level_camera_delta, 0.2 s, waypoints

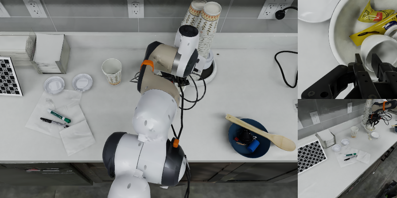R 150 1012 603, 1 100 -3, -34 3 94, 22. Camera 1075, 1 89 46, 100 -1 0

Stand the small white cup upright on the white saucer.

R499500499500500500501
